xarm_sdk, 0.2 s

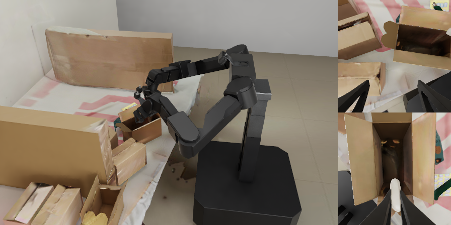R 495 -10 226, 23 23 -95, 74 -67 2, 12. L 483 194 269, 45 -29 -85, -54 -84 0, 78. Camera 144 1502 1220, 12 -82 -56, -99 -15 0
right.set_servo_cartesian([495.3, -9.7, 225.9, 179.0, -18.6, 48.2])
right.set_gripper_position(106)
left.set_servo_cartesian([482.6, 194.3, 268.7, -179.9, -32.0, -32.7])
left.set_gripper_position(665)

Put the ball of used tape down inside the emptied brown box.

right.set_servo_cartesian([501.0, -6.9, 221.5, 179.2, -16.3, 48.1])
right.set_gripper_position(83)
left.set_servo_cartesian([482.6, 194.2, 268.8, -180.0, -32.0, -32.7])
left.set_gripper_position(680)
